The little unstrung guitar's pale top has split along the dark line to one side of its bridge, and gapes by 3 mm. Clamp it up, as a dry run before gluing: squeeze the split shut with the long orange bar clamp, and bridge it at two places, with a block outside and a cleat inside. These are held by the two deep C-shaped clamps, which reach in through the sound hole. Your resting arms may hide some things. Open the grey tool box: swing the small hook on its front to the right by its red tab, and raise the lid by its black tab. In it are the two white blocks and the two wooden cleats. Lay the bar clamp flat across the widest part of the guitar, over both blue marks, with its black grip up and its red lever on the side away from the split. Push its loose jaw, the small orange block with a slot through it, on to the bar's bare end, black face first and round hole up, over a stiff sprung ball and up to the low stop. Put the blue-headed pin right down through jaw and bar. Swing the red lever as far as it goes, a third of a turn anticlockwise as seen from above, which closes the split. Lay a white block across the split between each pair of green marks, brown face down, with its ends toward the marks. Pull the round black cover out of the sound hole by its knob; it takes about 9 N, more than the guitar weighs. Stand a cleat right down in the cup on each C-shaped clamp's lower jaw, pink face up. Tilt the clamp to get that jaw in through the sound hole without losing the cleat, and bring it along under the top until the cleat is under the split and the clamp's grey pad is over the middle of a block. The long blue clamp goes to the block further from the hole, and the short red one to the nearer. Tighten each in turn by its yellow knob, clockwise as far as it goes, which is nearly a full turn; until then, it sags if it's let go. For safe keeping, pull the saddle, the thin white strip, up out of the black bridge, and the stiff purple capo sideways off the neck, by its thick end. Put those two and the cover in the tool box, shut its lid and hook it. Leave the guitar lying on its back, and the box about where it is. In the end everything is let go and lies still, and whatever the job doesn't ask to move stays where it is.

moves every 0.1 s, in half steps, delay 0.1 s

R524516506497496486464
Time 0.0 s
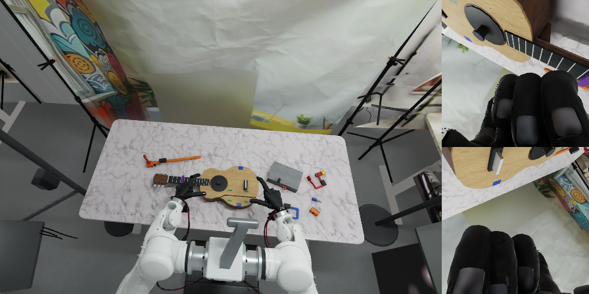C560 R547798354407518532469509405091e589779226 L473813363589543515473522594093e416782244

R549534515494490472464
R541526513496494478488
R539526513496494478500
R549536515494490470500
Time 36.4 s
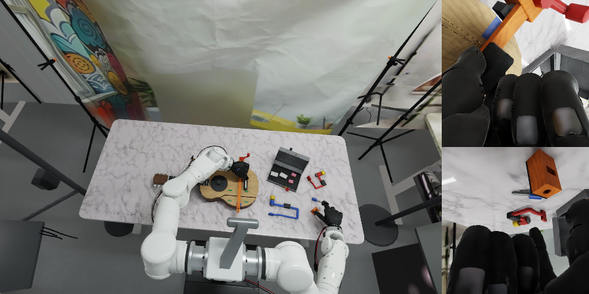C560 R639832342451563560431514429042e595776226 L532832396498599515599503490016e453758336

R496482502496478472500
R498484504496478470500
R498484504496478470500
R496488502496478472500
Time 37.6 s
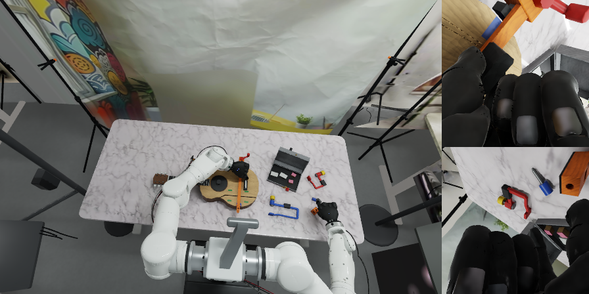C560 R638827343481591536489534407042e609763226 L532832396498599515599503490016e453758336

R496502502494478470500
R496500504496478470500
R496502502496478472500
R498506502496478470500
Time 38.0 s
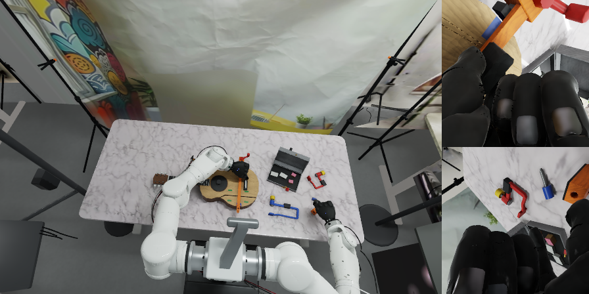C560 R638827343497595530512531406042e613758227 L532832396498599515599503490016e453758336

R498510502496480470500
R496516500496480472500
R496520502496478472500
R500522500494478470500
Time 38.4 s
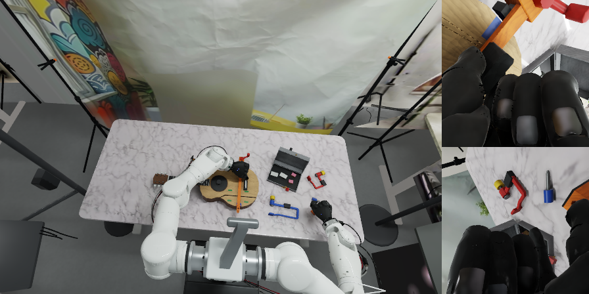C560 R637830344513595529533523408042e617755230 L532832396498599515599503490016e453758336

R500522500494480470500
R500514502497490484500
R500514500499490486500
R502512502499486480500
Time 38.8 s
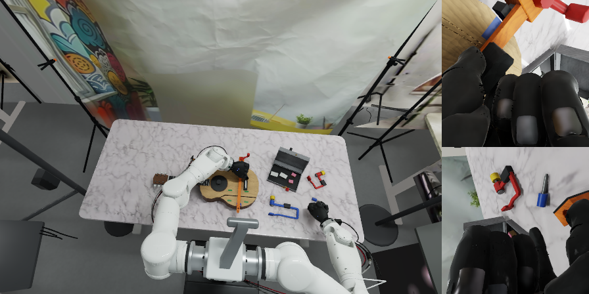C560 R637833344525592528547514413042e620752233 L532832396498599515599503490016e453758336

R500514502497488482500
R502512502497488482500
R502514502497486480500
R502514502497486480500
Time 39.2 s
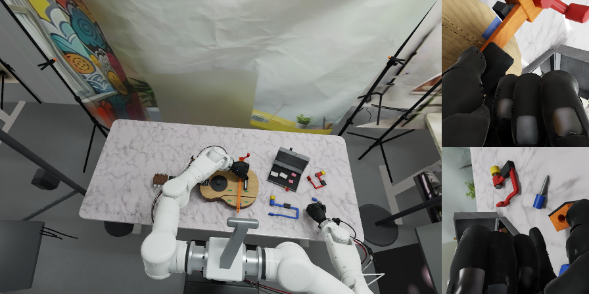C560 R637836344533589530556507417042e621751235 L532832396498599515599503490016e453758336

R502508502499494490500
hold
hold
hold
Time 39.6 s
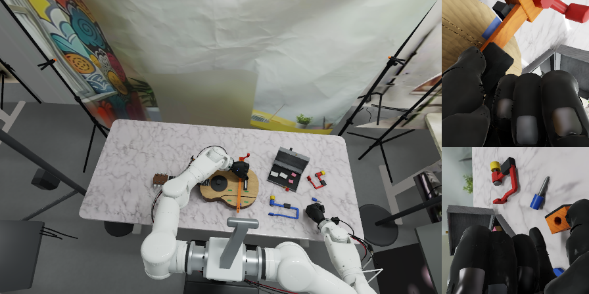C560 R637838344539587531561501420042e622751237 L532832396498599515599503490016e453758336

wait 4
R502514500
R502526500
R502528498
R500516500
R500514500
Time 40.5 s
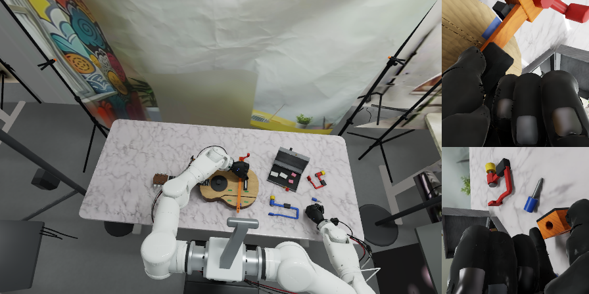C560 R637841344539587531560501420042e622753238 L532832396498599515599503490016e453758336

R498514500
R498514498
R498514500
R500514500
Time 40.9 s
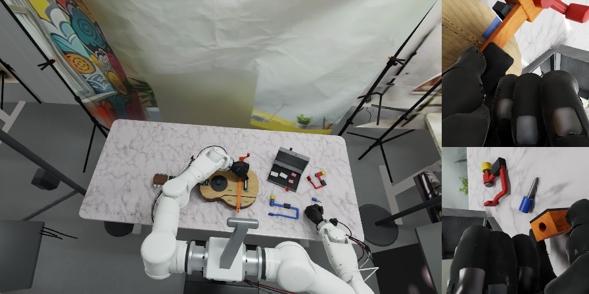C560 R637844344539587531560501420042e622755239 L532832396498599515599503490015e453758336

R500514500
R500508500
hold
hold
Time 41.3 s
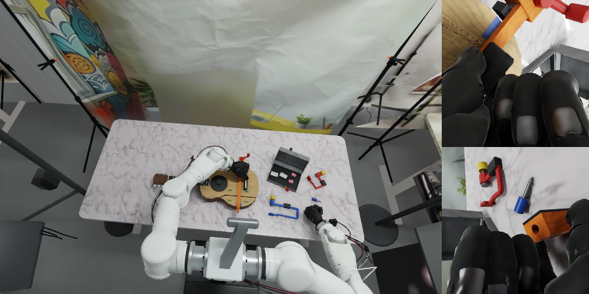C560 R638846344539587531560501420042e621756240 L532832396498599515599503490015e453758336

hold
R498500500500498498460
R498500500500500498460
R498500500500500500476
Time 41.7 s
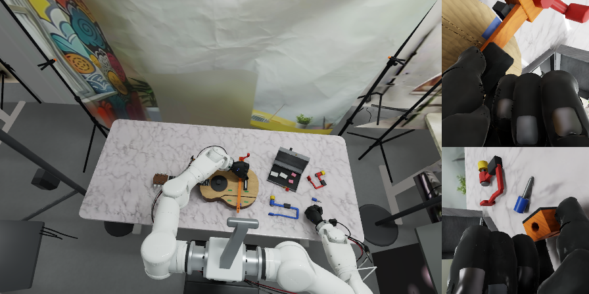C560 R638846344540586531560501420028e621756240 L532832396498599515599503490015e453758336

R498500500500500500476
R500500500500500500476
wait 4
R500476500
R500454500
R486448501500496498490
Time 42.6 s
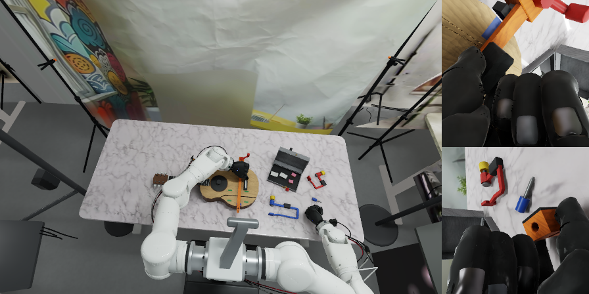C560 R637845344540587530560501420028e621755239 L532832396498599515599503490015e453758336

R470456496500492500490
R445472494500488500490
R431484493500486500490
R431492491500486500490
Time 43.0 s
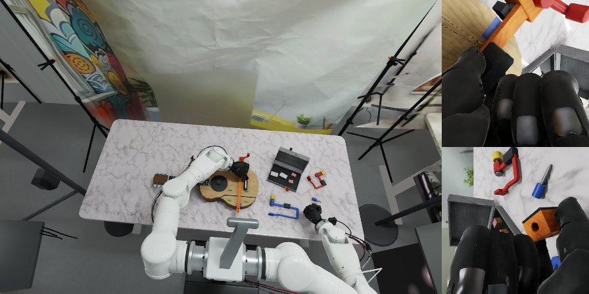C560 R632837343539586532564500423028e623749236 L532832396498599515599503490015e453758336

R433494491500486500490
R429494491500486500490
R425494491502486500490
R453496493500492502490
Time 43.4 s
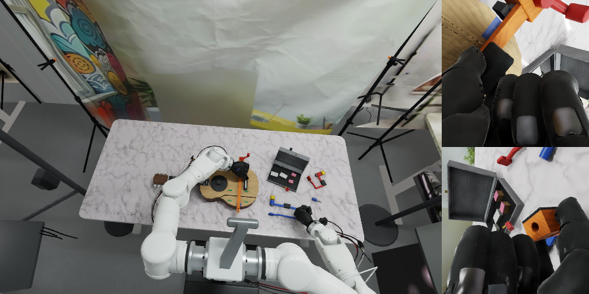C560 R616835341536586537572500431028e622747233 L532832396498599515599503490015e453758336

R453498491500492502490
R441496490500488500490
R425498487500484500490
R453498493500490500490
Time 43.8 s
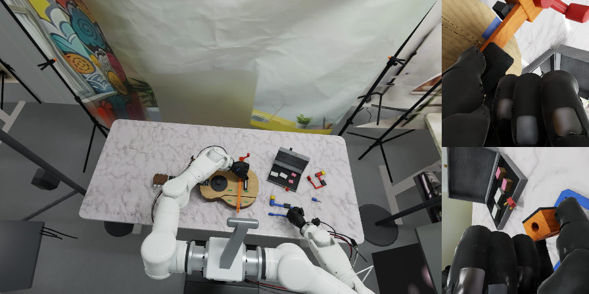C560 R607835339533586539576500435028e622746233 L532832396498599515599503490015e453758336

R453500493500490502490
R441500492500488500490
R425498489500486500490
R454496495500490500490
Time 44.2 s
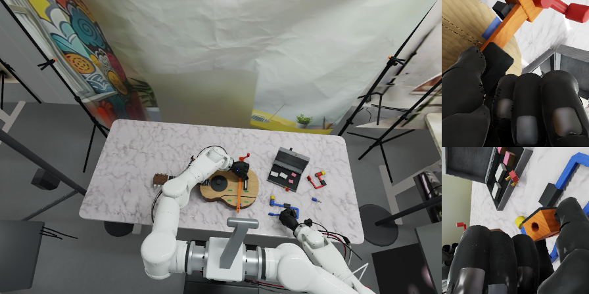C560 R596835337530586541581500441028e622746233 L532832396498599515599503490015e453758336

R454498495500490502490
R439500492500488500490
R425500489500486500490
R454498495500490500490e507500514
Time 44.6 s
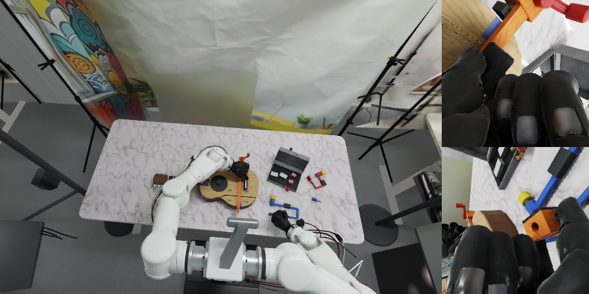C560 R585835336526586543585500448028e623747234 L532832396498599515599503490015e453758336

R454498495500490500490e507502516
R439498492500488500490
R425498487500484502490
R456498495500490502490
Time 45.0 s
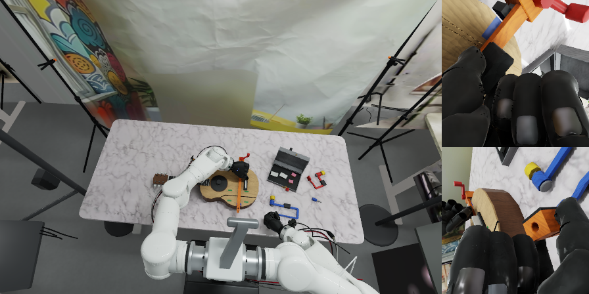C560 R571835334522586546590500457028e623748237 L532832396498599515599503490015e453758336

R456498495500492500490
R437498492500488500490
R423498489500486502490
R456498495500492500490
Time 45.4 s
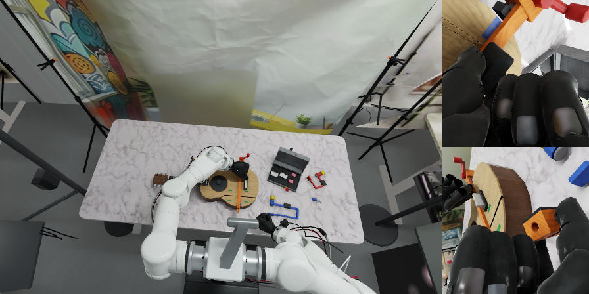C560 R560835332519586547593500464028e622753238 L532832396498599515599503490015e453758336

R453498493500490502490
R439498492500486500490
R425498487500486502490
R453496493500492502490
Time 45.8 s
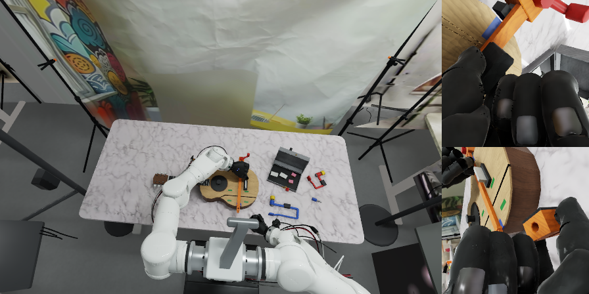C560 R549835331515586548596500471028e620758239 L532832396498599515599503490015e453758336

R453498493500490500490
R439500492500486500490
R423498487500484502490
R455498493500492500490
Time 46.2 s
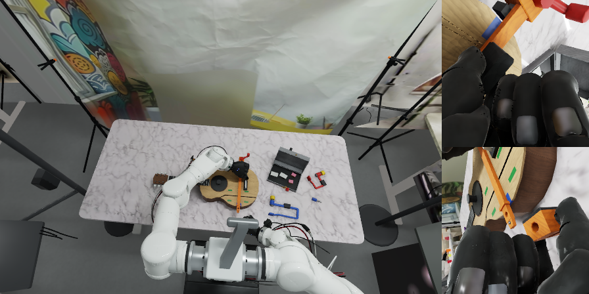C560 R539835329512586549597500478028e617763239 L532832396498599515599503490015e453758336

R460496497500492502490e497514520
R456498499500490500490e498518528
R458500497500490500490
R466500496500494500490
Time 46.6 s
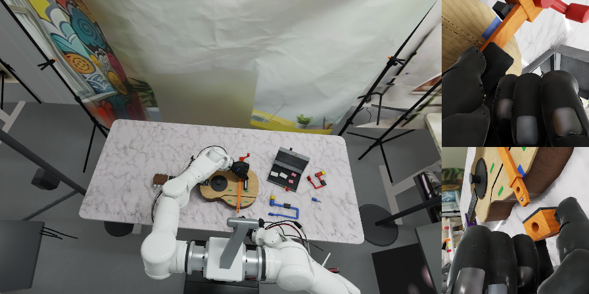C560 R528834328507586550599500486028e615768243 L532832396498599515599503490015e453758336

R474502496500494500490
R486502507e504506524
R497504514e508502530
R501502518
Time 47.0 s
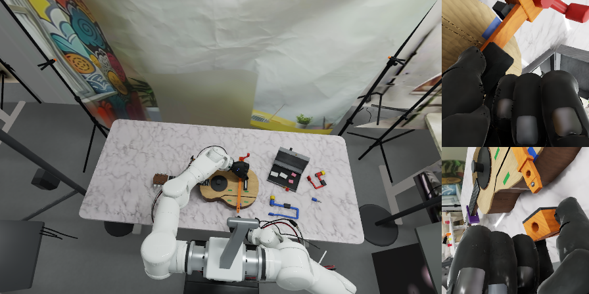C560 R524834329505586550599501489028e613771246 L532832396498599515599503490015e453758336

R501502514
R501502514
R499502514
R499502512e505500520
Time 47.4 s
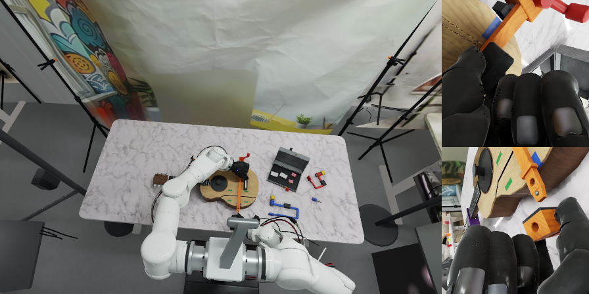C560 R524834332505586551599500489028e614772249 L532832396498599515599503490015e453758336

R500502506e507496518
R504502502
hold
hold
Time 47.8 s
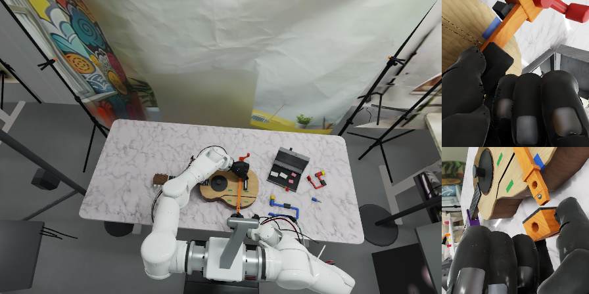C560 R523834333505586551599500489028e614772251 L532832396498599515599503490015e453758336

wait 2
R505502508
R509502515500504498490
R509498519
R505496522
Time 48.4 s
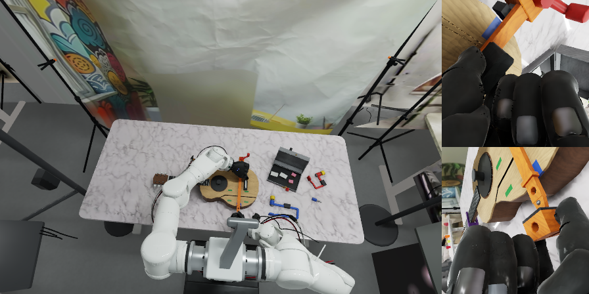C560 R524834334506586550599500488028e614772252 L532832396498599515599503490015e453758336

R504498524
R504500522498500500490
R504500522488500501490
R504500524482500501490
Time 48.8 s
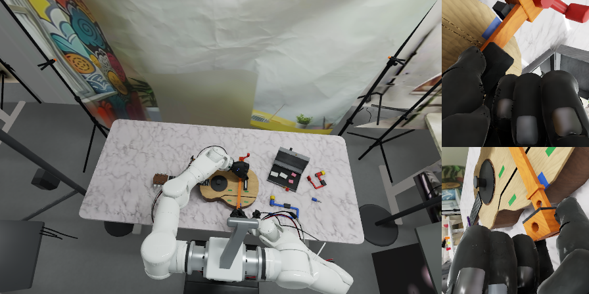C560 R525834338506587548599500487028e613774254 L532832396498599515599503490015e453758336

R503498518490500501490
R503500514
R501502512
R501500516502500500490
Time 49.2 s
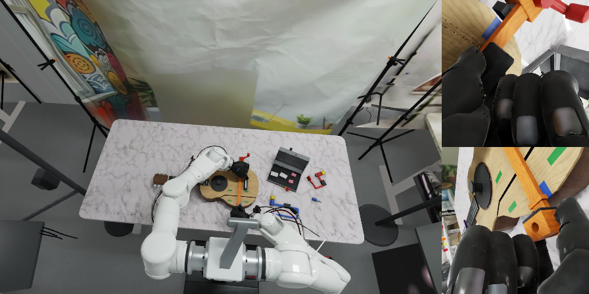C560 R526834342506590543599499488028e612775257 L532832396498599515599503490015e453758336

R503500516506500498490
R501500516510500497490
R503502516510500499490
R501502508
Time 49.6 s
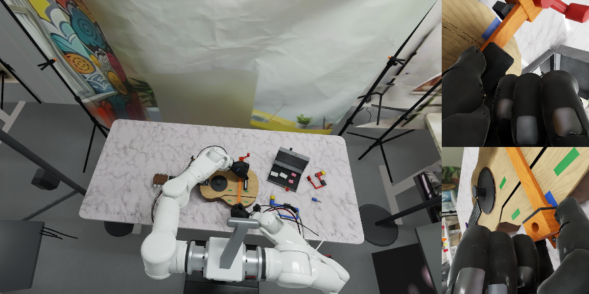C560 R526834344506588547599499488028e612776258 L532832396498599515599503491015e453758336

R502500506
R502500506
R502500506
R502500506
R502500506
R502500506
R504500506
R504500506
R502500506
R502500506
R504500506
R504500506
R502500506502502498522
R502500506502502498522
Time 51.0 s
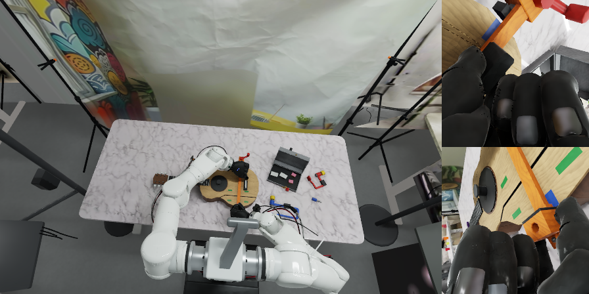C560 R526834345506588547599500488028e612776258 L532832396498599515600503491015e452758336

R504500506502502500516
L498500504
L500500504
L500500504
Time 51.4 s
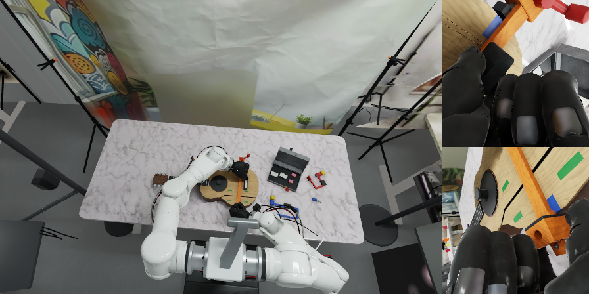C560 R526834346507587548599500487042e612776258 L532832396498599515599503490015e453758336

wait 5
R497500482
R496498468
R492496464
R493496478
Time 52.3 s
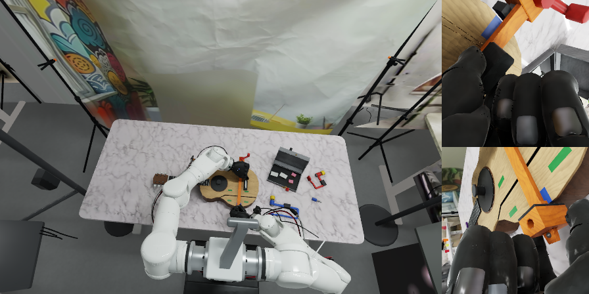C560 R526834342507587548599499487042e613775256 L532832396498599515599503490015e453758336

R493498482
R495498484
R495498480
R495496484
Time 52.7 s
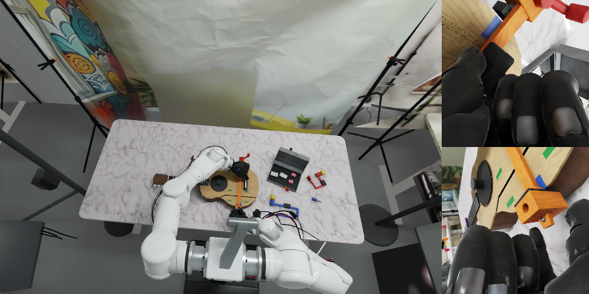C560 R526834338507587548599499487042e613774254 L532832396498599515599503490015e453758336

R495496484
R495496484
R495498484
R495498490
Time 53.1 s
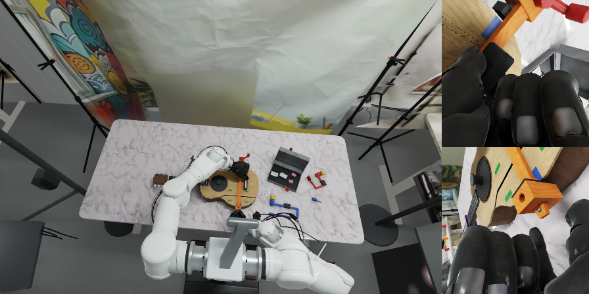C560 R525834335507587548599499487042e614773252 L532832396498599515599503490015e453758336

R496498496
hold
hold
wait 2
R498452500500500500479
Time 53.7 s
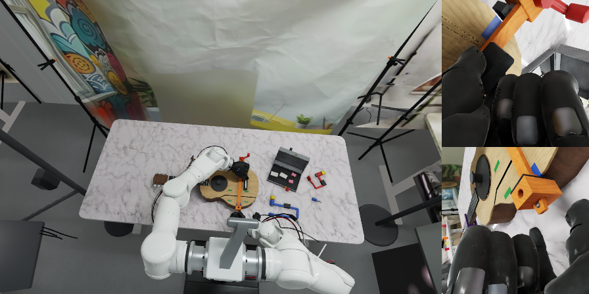C560 R525834334507587548599499487042e614772252 L532832396498599515599503490015e453758336

R500408500500500500479
R498386504502498500492
R496386502
R496430502
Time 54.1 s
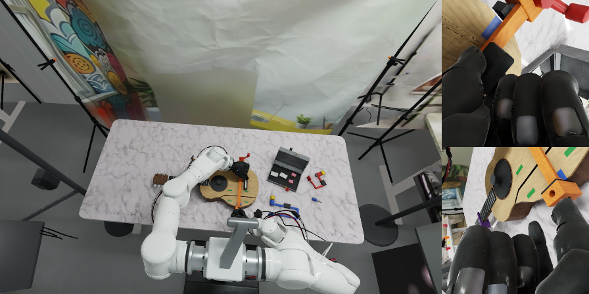C560 R525820334507588547599499487024e617769252 L532832396498599515599503490015e453758336

R498474504
hold
hold
R509504509498504500500e500502498
R531512536498516502500e496506498
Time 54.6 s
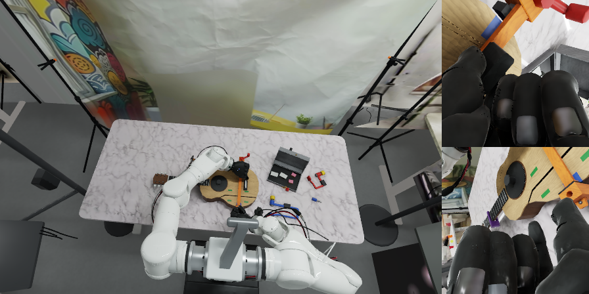C560 R525811335507588548599499487024e618768253 L532832396498599515599503490015e453758336

R561522572496532504500e492512499
R597530600495546508500e488516499
R635534621493560511500e484520499
R671538627491572515500e480524501
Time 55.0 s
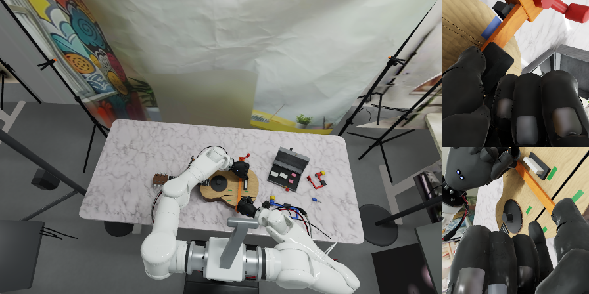C560 R539816350513590542593504462024e616770253 L532832396498599515599503490015e453758336

R703538620489582519500e478526500
R731540598488590523500e476526502
R745544569488594529500e474526500
R747550533488594533500e474526500
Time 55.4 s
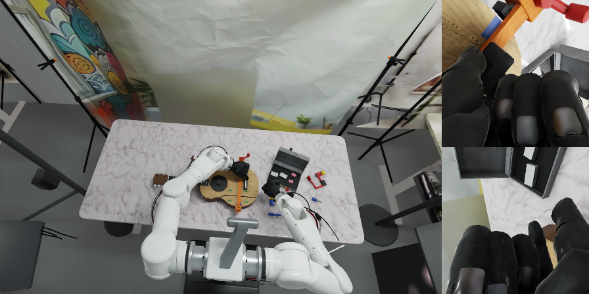C560 R574823370517595526561510421024e612775253 L532832396498599515599503490015e453758336

R732556498487592537500e476524500
R706558468487586537500e476520502
R671558450490576535500e478518500
R631554445492562533500e482514499
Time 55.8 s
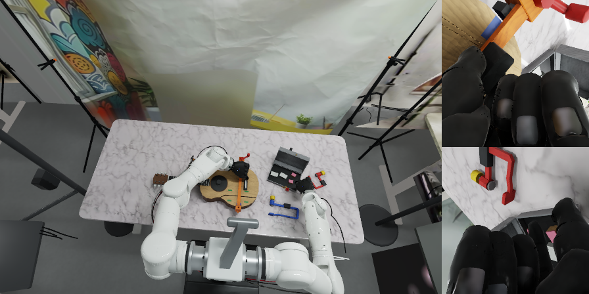C560 R624835370499600508490508401024e607780253 L532832396498599515599503490015e453758336

R591544450494546526500e486510499
R552526468497528514500e492506501
R521512487498512506500e496504500
R504504496
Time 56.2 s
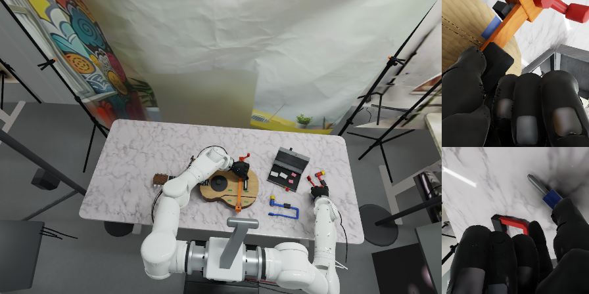C560 R640842362486599506462501408024e604782253 L532832396498599515599503490015e453758336

hold
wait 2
R496514500500492500500
R496526502500486500500
R498528500500486500500
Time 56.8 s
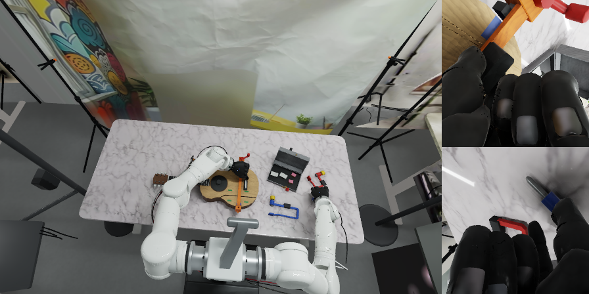C560 R640843362485599507463501407024e604782253 L532832396498599515599503490015e453758336

R500516498500492500500
R500514498
R500514500
R500516500
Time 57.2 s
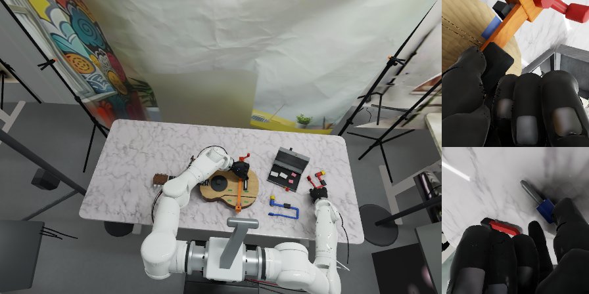C560 R640848362484599505469500405024e605781253 L532832396498599515599503490015e453758336

R500514502
R500516500
R500514500
R500508500
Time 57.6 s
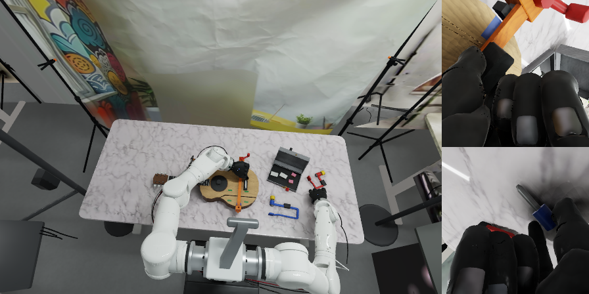C560 R640850362484599505469500405024e605782254 L532832396498599515599503490015e453758336

hold
hold
hold
R500502502500500500478
R498502500500500500478
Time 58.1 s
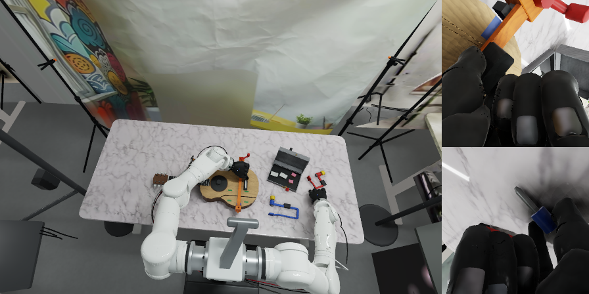C560 R640851362484599505469500405019e605782254 L532832396498599515599503490015e453758336

R498500500500500500489
R500500500500500500489
R500500500500500500489
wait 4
R500476500
R500454500
